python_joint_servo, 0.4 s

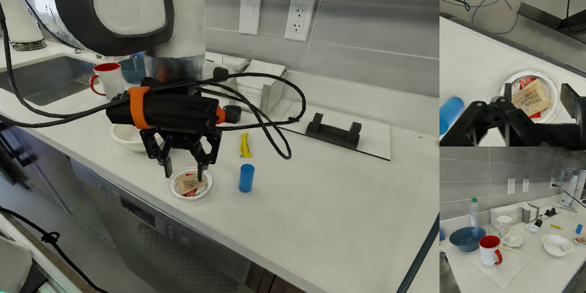R joints -10 -14 -23 -158 -19 140 -39, 301 -207 73, -12 -7 -99, -39 92 -2, 56. Camera 76 -417 383, 67 39 -63, 51 -86 1
arm.servo_j([-0.172, -0.237, -0.400, -2.751, -0.336, 2.445, -0.672])
arm.gripper.move(0.056)

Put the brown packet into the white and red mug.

arm.servo_j([-0.113, -0.305, -0.498, -2.838, -0.381, 2.689, -1.121])
arm.gripper.move(0.055)
